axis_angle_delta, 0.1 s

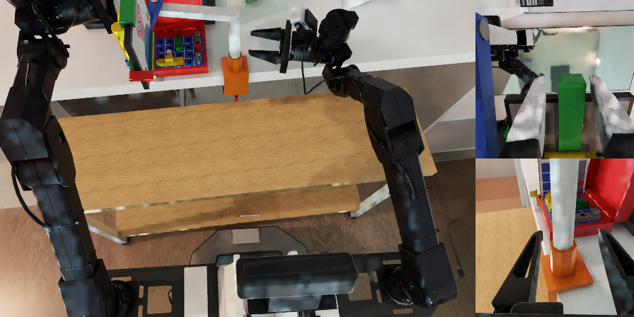R 536 -19 101, 19 98 0, 98 -19 0, 51. L 524 203 267, 28 -96 2, -1 2 100, 37. Camera 6 55 705, 38 -3 -93, -6 -100 0

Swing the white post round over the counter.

right position: 0.1 1.2 0.2; rotation: 0.93 -0.29 -0.21 0.5; gripper: 4.2
left position: -1.0 2.8 0.1; rotation: 0.02 0.00 1.00 0.9; gripper: 3.8
